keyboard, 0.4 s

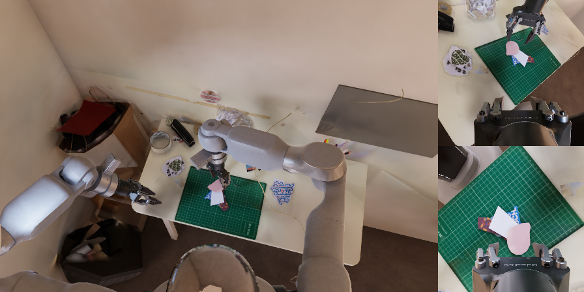R 12 1318 495, 6 99 -14, -61 15 78, 62. L -201 1228 406, 64 77 2, 53 -42 -74, 49. Camera 1362, 1 90 44, 100 -1 0

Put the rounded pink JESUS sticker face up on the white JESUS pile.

R> a10 f2 k1 q1
